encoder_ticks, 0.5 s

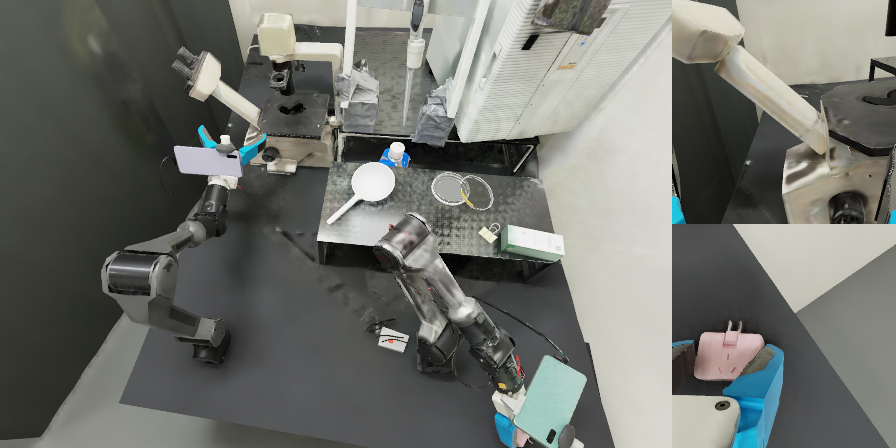R joints -131 47 -12 4 20 129, -165 -464 22, -41 -47 -79, -76 65 1, 66. L joints 0 89 -37 -4 -49 147, 539 272 203, 100 2 -3, 1 -100 -10, 157. Camera -157 -34 921, 49 1 -87, 4 -100 1
560,2579,1916,2088,2271,3519,66,2048,3058,1632,2000,1488,3718,157

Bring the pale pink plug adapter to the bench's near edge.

559,2589,1926,2096,2250,3514,25,2048,3058,1632,2000,1488,3718,157
